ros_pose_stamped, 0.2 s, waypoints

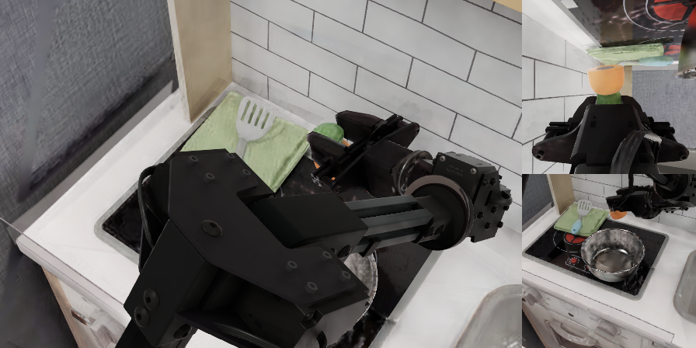R 402 46 80, 21 90 -38, -98 22 -2, 25. Camera 37 -147 582, 47 35 -81, 60 -80 0
pose: {position: {x: 0.4024, y: 0.0462, z: 0.0804}, orientation: {x: -0.523, y: 0.646, z: 0.342, w: 0.438}}
gripper: {position: 0.0255}

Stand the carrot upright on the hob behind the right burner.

pose: {position: {x: 0.4041, y: 0.0448, z: 0.0709}, orientation: {x: -0.508, y: 0.647, z: 0.351, w: 0.447}}
gripper: {position: 0.0000}
